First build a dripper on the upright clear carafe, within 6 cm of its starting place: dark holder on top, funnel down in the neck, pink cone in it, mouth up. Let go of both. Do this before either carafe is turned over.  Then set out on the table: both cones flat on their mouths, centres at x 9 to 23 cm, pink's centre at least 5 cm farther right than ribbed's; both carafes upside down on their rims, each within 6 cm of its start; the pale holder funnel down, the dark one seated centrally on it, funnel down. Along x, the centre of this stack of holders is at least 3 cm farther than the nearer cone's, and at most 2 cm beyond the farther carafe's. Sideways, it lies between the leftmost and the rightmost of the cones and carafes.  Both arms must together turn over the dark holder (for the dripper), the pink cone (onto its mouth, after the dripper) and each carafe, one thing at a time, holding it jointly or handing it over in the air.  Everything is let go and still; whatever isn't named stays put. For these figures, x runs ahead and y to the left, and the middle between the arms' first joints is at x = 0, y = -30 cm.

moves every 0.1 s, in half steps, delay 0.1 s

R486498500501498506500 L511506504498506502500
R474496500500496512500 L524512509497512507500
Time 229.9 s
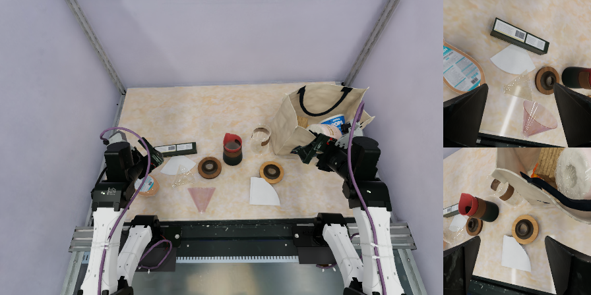C559 R564677349471546584586552501088 L429684350494560580585461536087

R448490502500494524500 L545526517496522513500
R428482505501492534500 L561536525495528517500
R412474509503494544495 L566540532495532521500
R411468514505496548495 L565534541497530523500
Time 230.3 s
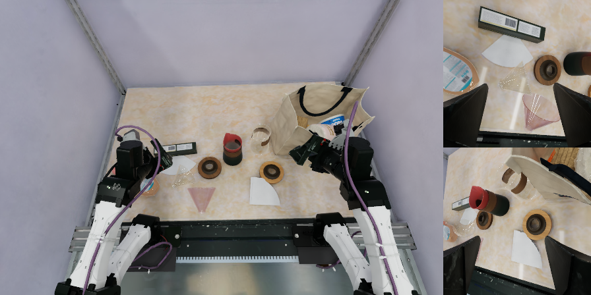C559 R556678348461546580580559505087 L438689351503564576591467525087

R440466517506502540500 L540516536505520517500
R440462519506504542490 L544514538507522517493
R432458521507504543490 L548516537507524519493
R442464519508502537493 L541508532508520515495
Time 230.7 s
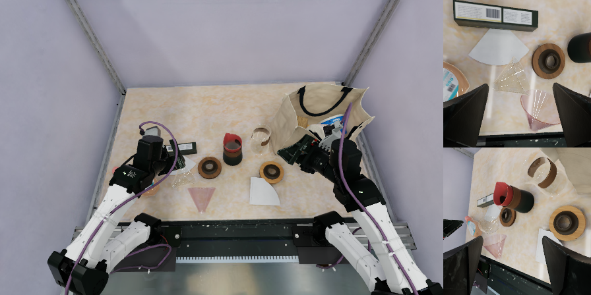C559 R544676348450538578567574507074 L449696355509569572597477510081

R432466517506498540493 L552516535505526517494
R433460522507502543493 L554520538505528517494
R444460519508502537495 L543510532506522513495
R434458516506498542500 L556510534506528513500
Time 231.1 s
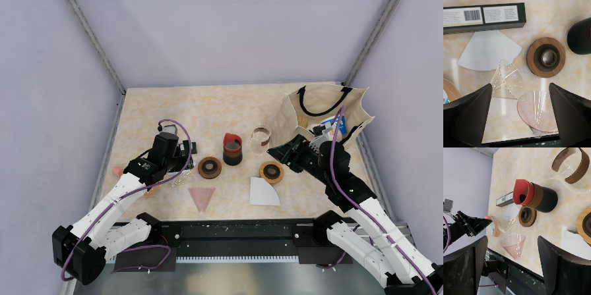C559 R534675348442532575556582509067 L456702358512573567599485498075

R434452518509500545500 L561506539508530515500
R446454516510502539500 L554500536508526511500
R445458510508498537500 L565500541508530511495
R453450513510502537500 L566492545509530509495
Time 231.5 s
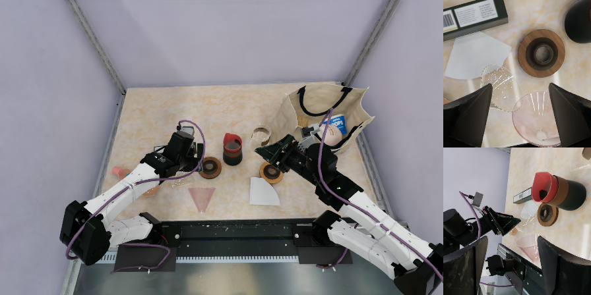C559 R525674348435524573543590509067 L464709360515578562599494485074

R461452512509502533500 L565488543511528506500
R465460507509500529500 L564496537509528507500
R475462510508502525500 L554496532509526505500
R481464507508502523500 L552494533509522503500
